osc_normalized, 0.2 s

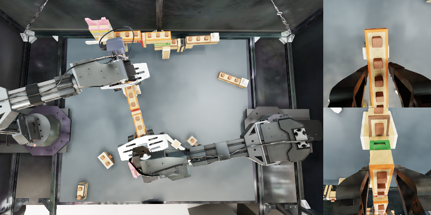R -11 58 159, 32 13 -94, -27 96 4, 31. L 161 105 183, 16 7 -99, 28 -96 -2, 31. Camera 0 0 850, 11 -2 -99, 0 -100 2

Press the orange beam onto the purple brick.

[-0.019, -0.003, 0.001, -0.012, 0.003, -0.009, 1.00, 0.016, 0.006, 0.003, 0.001, -0.001, -0.005, 1.00]
